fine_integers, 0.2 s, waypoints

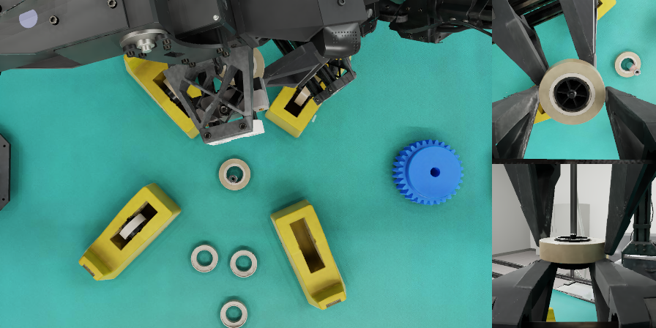R 109 18 243, -54 75 39, 81 59 0, 22. L 106 24 271, 5 -24 -97, -97 -24 0, 47. Camera -1 13 722, 2 0 -100, 1 -100 0
10878,1805,24308,-5523,-10809,-8299,2206,10602,2424,27060,23357,-18313,2915,4746

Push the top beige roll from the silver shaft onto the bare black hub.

10726,1811,24421,-5598,-10798,-8150,0,10321,2478,26502,23383,-18372,2849,299
